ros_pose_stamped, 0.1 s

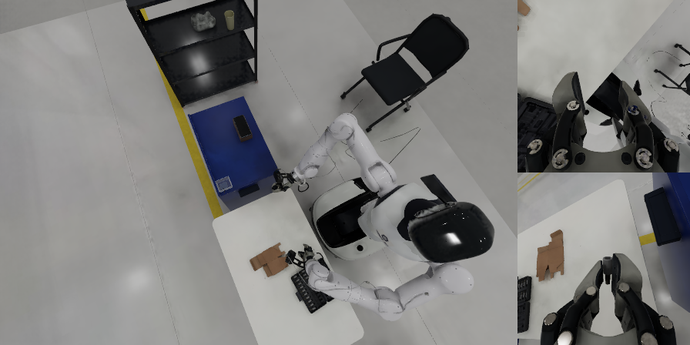R 409 -467 223, 88 3 -47, -19 -90 -40, 11. L 421 -98 168, -18 -51 -84, -60 -62 51, 42. Camera 641 -246 1531, -15 -27 -95, -88 48 0
right_pose: {position: {x: 0.4091, y: -0.4668, z: 0.2233}, orientation: {x: -0.837, y: 0.189, z: -0.497, w: 0.128}}
right_gripper: {position: 0.0106}
left_pose: {position: {x: 0.4209, y: -0.0977, z: 0.1679}, orientation: {x: 0.899, y: -0.334, z: 0.003, w: 0.283}}
left_gripper: {position: 0.0423}

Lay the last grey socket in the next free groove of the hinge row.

right_pose: {position: {x: 0.4007, y: -0.4333, z: 0.2111}, orientation: {x: -0.794, y: 0.186, z: -0.553, w: 0.172}}
right_gripper: {position: 0.0000}
left_pose: {position: {x: 0.4159, y: -0.1228, z: 0.1804}, orientation: {x: 0.907, y: -0.263, z: -0.014, w: 0.329}}
left_gripper: {position: 0.0439}
